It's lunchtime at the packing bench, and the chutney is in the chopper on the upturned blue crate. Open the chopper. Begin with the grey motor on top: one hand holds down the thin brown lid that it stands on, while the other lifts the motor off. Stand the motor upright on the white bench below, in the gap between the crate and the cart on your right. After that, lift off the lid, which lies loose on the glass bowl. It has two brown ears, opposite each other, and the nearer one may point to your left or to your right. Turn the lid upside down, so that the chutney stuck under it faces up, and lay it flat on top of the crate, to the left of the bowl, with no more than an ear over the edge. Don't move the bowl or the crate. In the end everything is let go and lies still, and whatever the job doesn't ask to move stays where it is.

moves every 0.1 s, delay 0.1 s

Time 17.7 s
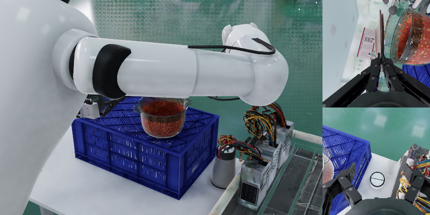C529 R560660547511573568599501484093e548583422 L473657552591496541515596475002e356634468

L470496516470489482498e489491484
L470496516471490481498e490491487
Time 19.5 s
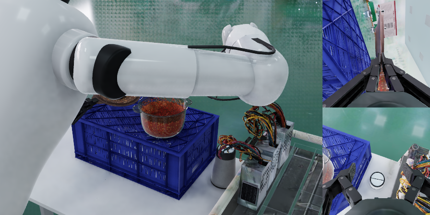C529 R560660547511573568599501484093e548583422 L443675568568503573511401494002e347629472

L500539501493500499498
L501530501497500501498
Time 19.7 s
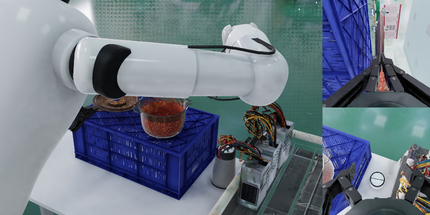C529 R560660547511573568599501484093e548583422 L442684568568507573505400505002e350631474

L502521500
L502512500
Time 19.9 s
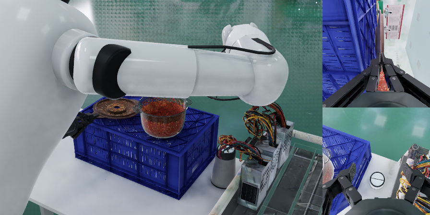C529 R560660547511573568599501484093e548583422 L442690568568509573506400507002e353633476

L503508500
L502502500
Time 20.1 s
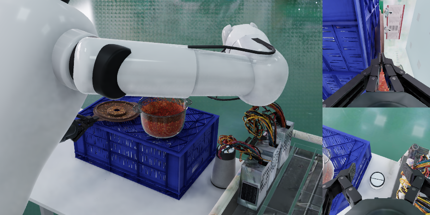C529 R560660547511573568599501484093e548583422 L442693568568509573506400507002e356635476

hold
hold
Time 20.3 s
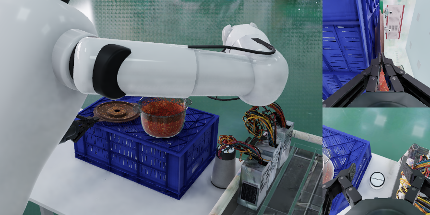C529 R560660547511573568599501484093e548583422 L442693568568509573506400507002e357636477

hold
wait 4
L501500501498504503526
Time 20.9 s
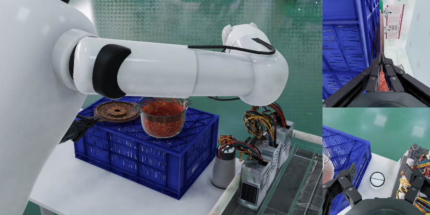C529 R560660547511573568599501484093e548583422 L442693568568509573506400507002e357635477

L502500501495509505526
L499500502493514509520
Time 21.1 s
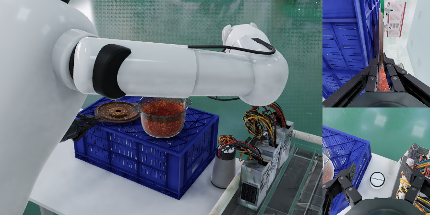C529 R560660547511573568599501484093e548583422 L443692568571511570507401509015e353633479

L499501501492517512505
L499500502492517514500
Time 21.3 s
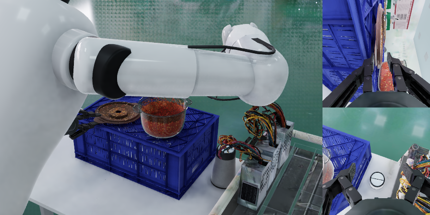C529 R560660547511573568599501484093e548583422 L444692568578522558517402514027e343622489

L499501501492517515500
L499502501492517516500
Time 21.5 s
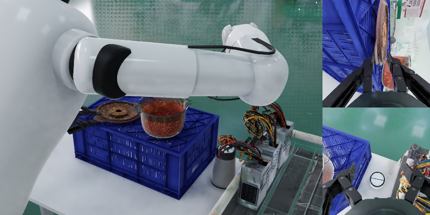C529 R560660547511573568599501484093e548583422 L444692568581531549525405517027e338614497

L499501502494516517500
L493500496497512514500
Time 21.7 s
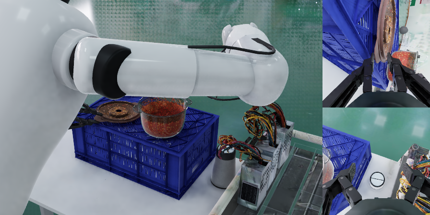C529 R560660547511573568599501484093e548583422 L444692568583542537538409520027e335603508

L486500489499509511500
L480496480499506505500
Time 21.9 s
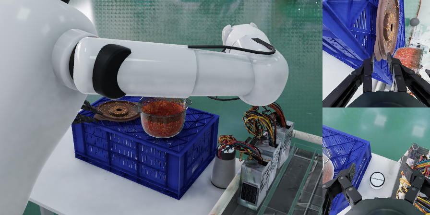C529 R560660547511573568599501484093e548583422 L442692566581552529549414518027e335592516

L478485479501504499500
L482485481500502497500
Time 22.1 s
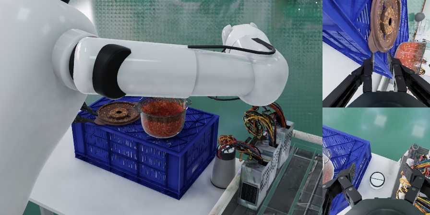C529 R560660547511573568599501484093e548583422 L438689561582551526548414515027e333588516

L486484489500501497500
L493490496
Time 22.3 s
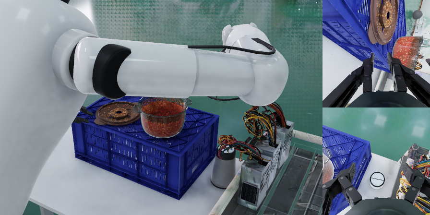C529 R560660547511573568599501484093e548583422 L436686559583549526547413515027e332586515

L496499499
L498501501
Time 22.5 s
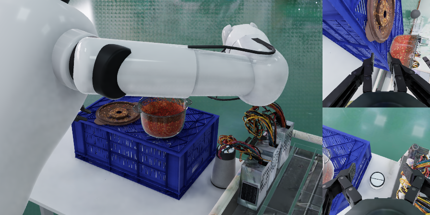C529 R560660547511573568599501484093e548583422 L435684558584548525546412515027e332585515

L498501501
L498501501
L498501501
L499501500
hold
